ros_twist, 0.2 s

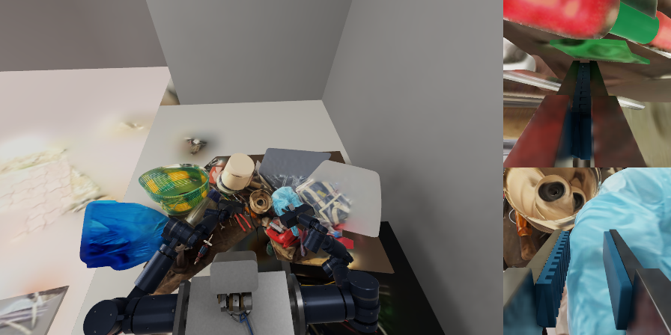R 453 -245 227, 65 30 -70, 42 -91 0, 19. L 636 39 21, 70 -20 -68, 28 96 0, 0. Camera -41 -35 1249, 62 -3 -79, -5 -100 0

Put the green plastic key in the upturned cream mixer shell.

right_twist: {linear: {x: 0.000, y: 0.000, z: 0.000}, angular: {x: 0.00, y: 0.00, z: 0.00}}
right_gripper: {position: 0.018}
left_twist: {linear: {x: 0.007, y: -0.038, z: 0.000}, angular: {x: 0.01, y: 0.03, z: -0.29}}
left_gripper: {position: 0.000}
